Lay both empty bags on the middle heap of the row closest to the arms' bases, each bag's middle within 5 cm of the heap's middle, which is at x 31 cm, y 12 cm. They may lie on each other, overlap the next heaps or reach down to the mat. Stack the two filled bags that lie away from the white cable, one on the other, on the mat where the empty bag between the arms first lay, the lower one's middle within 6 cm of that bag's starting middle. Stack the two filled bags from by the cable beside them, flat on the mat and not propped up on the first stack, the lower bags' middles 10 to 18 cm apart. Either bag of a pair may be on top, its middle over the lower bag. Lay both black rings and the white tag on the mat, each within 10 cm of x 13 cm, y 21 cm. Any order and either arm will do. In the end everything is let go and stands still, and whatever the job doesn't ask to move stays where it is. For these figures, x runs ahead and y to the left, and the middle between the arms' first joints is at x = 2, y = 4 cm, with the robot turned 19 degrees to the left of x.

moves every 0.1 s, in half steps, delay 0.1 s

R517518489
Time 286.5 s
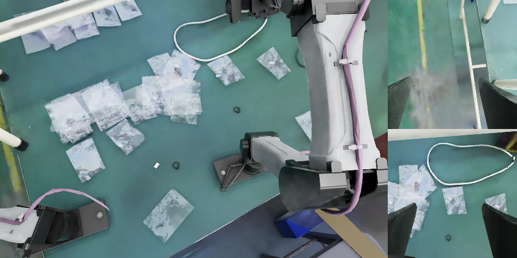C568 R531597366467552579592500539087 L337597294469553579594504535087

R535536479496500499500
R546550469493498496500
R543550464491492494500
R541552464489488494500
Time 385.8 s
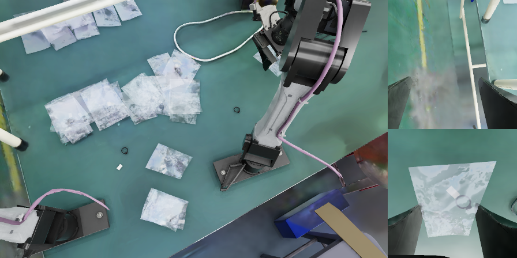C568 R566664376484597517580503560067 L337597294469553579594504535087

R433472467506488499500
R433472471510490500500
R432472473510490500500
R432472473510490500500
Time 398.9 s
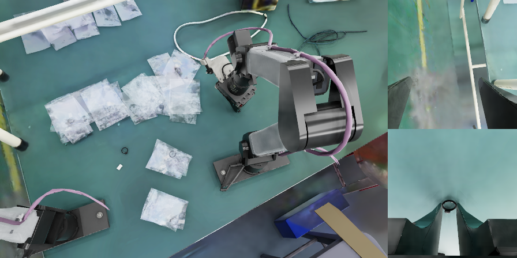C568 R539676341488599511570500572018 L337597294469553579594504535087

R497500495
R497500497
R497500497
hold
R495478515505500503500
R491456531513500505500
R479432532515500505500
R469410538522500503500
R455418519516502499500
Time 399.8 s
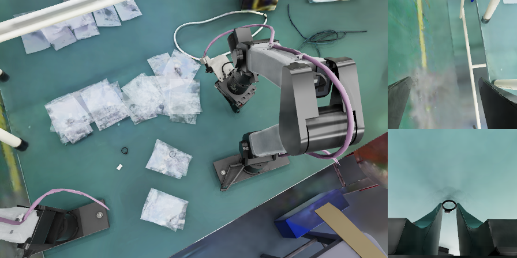C568 R537671340486599509569504572018 L337597294469553579594504535087

R444436494509502498500
R438458483505506495500
R434468484508508493500
R430472491511510494500
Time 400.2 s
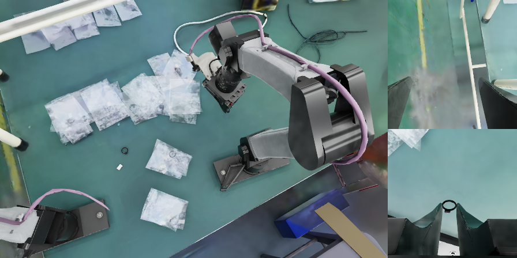C568 R527665335485599505566506575018 L337597294469553579594504535087

R429474495513512495500
R427476498513514495500
R425480498513514495500
R422482500513514497500
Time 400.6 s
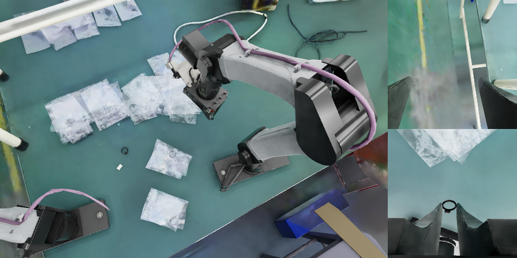C568 R515664328486599503565507575018 L337597294469553579594504535087

R418482501515514499500
R413482504516512499500
R409480503518512502500
R407482502518512502500
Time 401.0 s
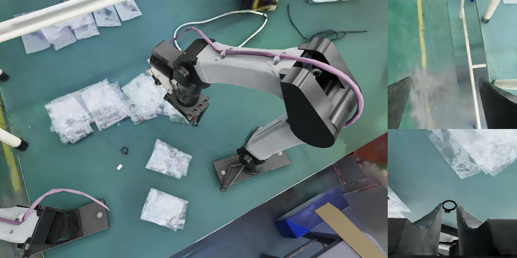C568 R503664323489599502566506575018 L337597294469553579594504535087

R407482502518510504500
R405482504518510504500
R403482502518508504500
R402482501518508504500
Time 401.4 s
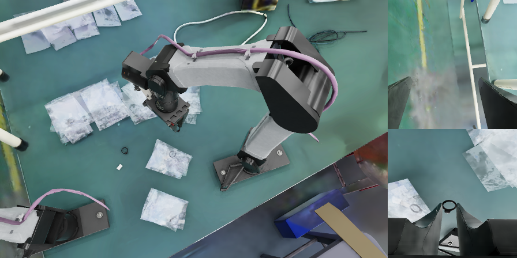C568 R490664318490599502567505574018 L337597294469553579594504535087

R402484497517508506500
R404484498517508506500
R407484496515506505500
R405484494516506503500
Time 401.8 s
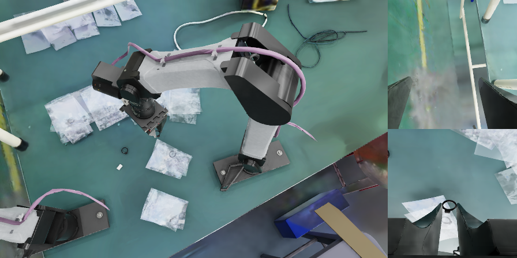C568 R476664314489599503567505574018 L337597294469553579594504535087

R405484494516506503500
R404486491515506505500
R403484493515506505500
R404486491515504505500
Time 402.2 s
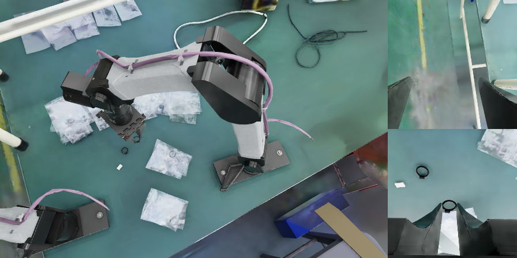C568 R463664309490599504568504573018 L337597294469553579594504535087

R404486491515504505500
R404492489515504505500
R404496489517504508500
R431496499517502508500
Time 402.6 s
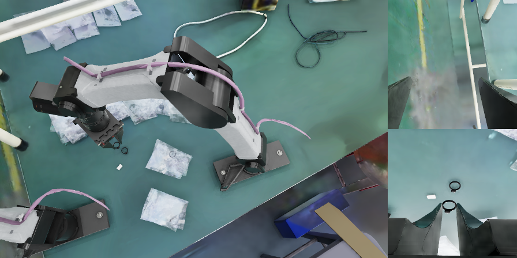C568 R449664305490599504568504573018 L337597294469553579594504535087

R444508502515502505500
R449514507515502505500
R448522505515502505500
R464512506515502505500
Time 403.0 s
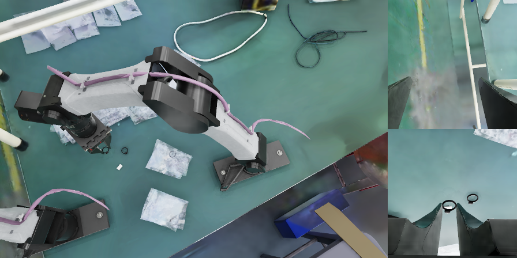C568 R442668302491599504568503573018 L337597294469553579594504535087

R469510512515502507500
R470508516514502509500
R474512517515500507500
R482518517515500505500
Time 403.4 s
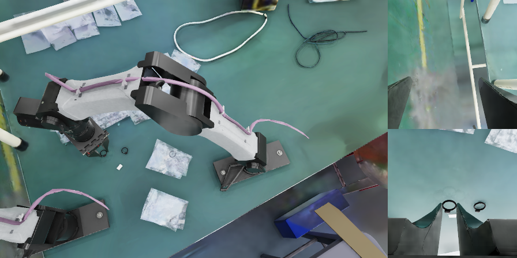C568 R440671301490599504569504573018 L337597294469553579594504535087

R486518515514500503500
R493520515514500501500
R495524515515500499500
R495526515515500499500
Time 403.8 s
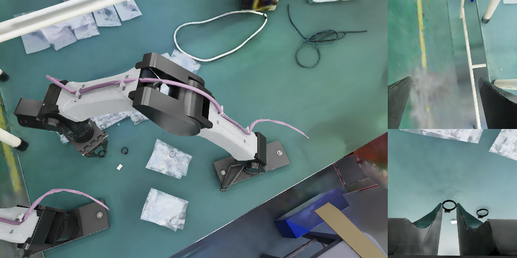C568 R439673302488599504569505573018 L337597294469553579594504535087

R495520515514500501500
R495512515514500501500
R495506515514500501517
R493504515514500501517
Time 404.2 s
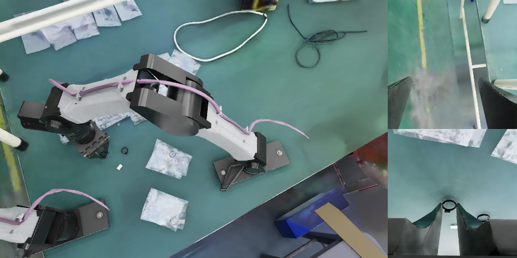C568 R439675302489599504569505573021 L337597294469553579594504535087

R493504515514502501512
R493504515514502501500
R493504513512500501500
R494502509510500502500
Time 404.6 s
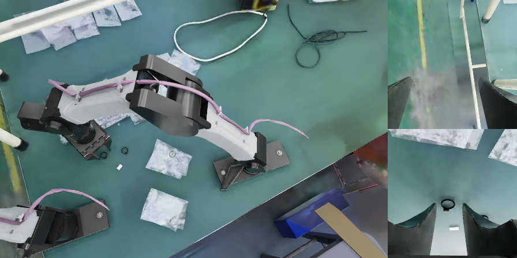C568 R439675302489599507569502573034 L337597294469553579594504535087

R494498507506500501500
R497498503
R498496502
hold
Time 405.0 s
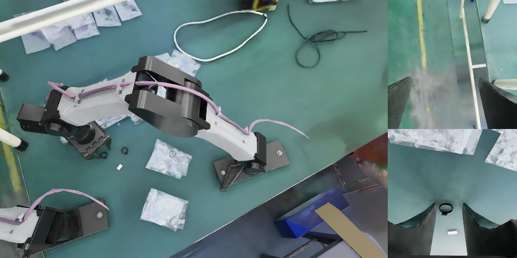C568 R438676303489599511569500573034 L337597294469553579594504535087

hold
R498498500
R496496499
R498496500
R496496499
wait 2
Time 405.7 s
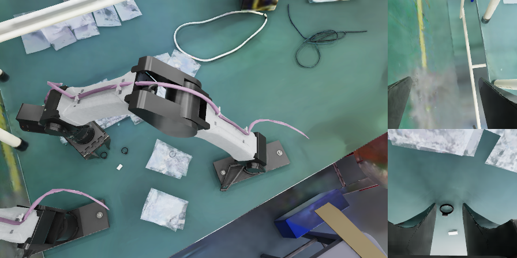C568 R438676304488599511569500573034 L337597294469553579594504535087

R488476499499500506500
R477454501499500512500
R478434497499500512515
R488420491500500510515
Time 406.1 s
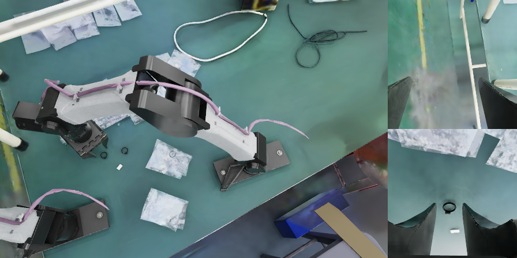C568 R436673304487598511569501573037 L337597294469553579594504535087

R500414480500500508529
R507410467500500510521
R511418468500500510529
R507428475500500510518
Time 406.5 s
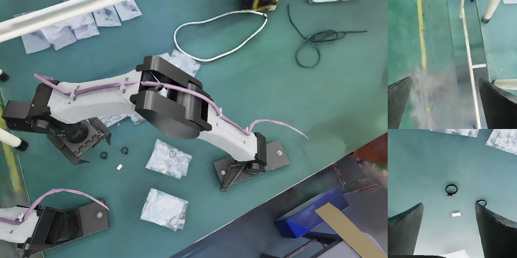C568 R438666300490599511568499573073 L337597294469553579594504535087

R505442485500502508510
R506452489500502508500
R506454489500502508500
R508452490500500508500
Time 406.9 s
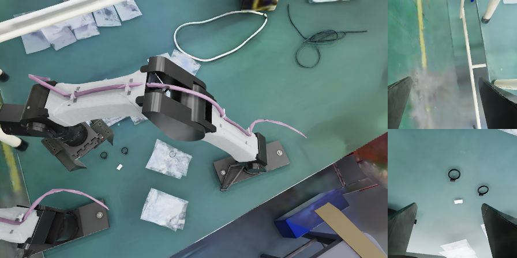C568 R440663297491599510569499573086 L337597294469553579594504535087

R510452490500500508500
R508456491500500508500
R506460493500500508500
R505464497500500508500
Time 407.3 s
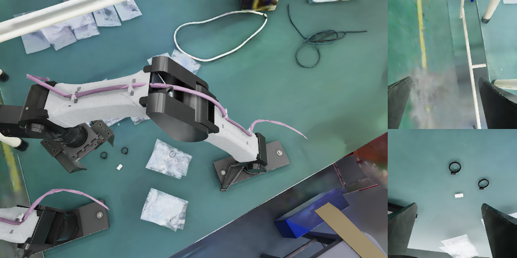C568 R441660296491599510569499573086 L337597294469553579594504535087

R504466499500500508500
R504466499500500508500
R504466499500500508500
R504474499
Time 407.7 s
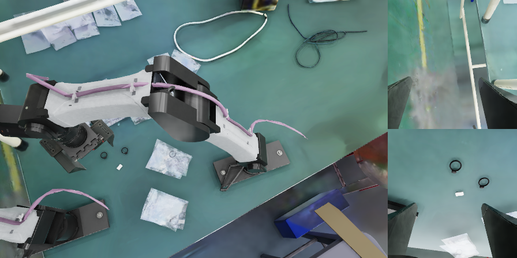C568 R441658296489599510569500573086 L337597294469553579594504535087

R506490499
R509506498
R508512500
R504508499
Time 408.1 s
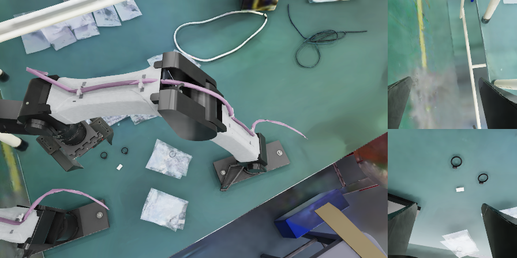C568 R441655296487599510569502573086 L337597294469553579594504535087

R502504500
hold
hold
hold
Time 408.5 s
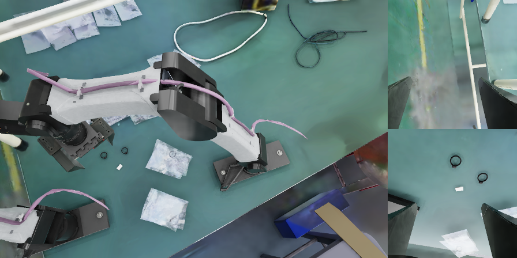C568 R442656296487599510569501573086 L337597294469553579594504535087

hold
hold
hold
hold
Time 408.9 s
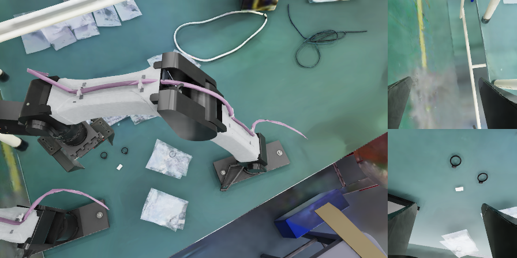C568 R442656296487599510569501573086 L337597294469553579594504535087

hold
hold
hold
hold
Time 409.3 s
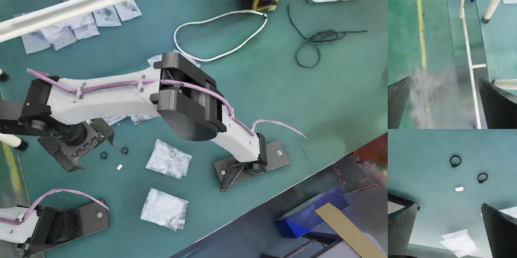C568 R442656296487599510569501573086 L337597294469553579594504535087

hold
hold
hold
